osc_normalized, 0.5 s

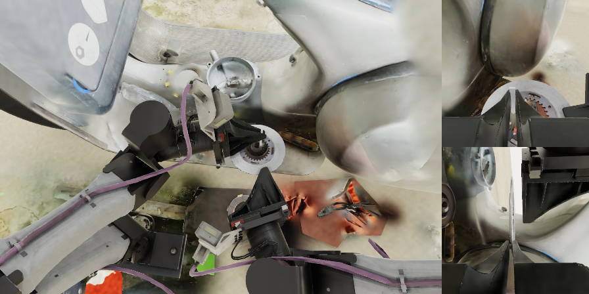R 146 -34 197, 89 44 -10, 11 1 99, 4. L 220 -21 219, 34 -94 -1, -94 -34 9, 5. Camera -14 -10 736, 36 10 -93, 13 -99 -6

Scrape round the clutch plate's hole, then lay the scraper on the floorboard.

[0.002, 0.001, 0.002, 0.000, 0.000, 0.000, 1.00, -0.024, -0.028, 0.007, -0.016, -0.001, -0.070, 1.00]
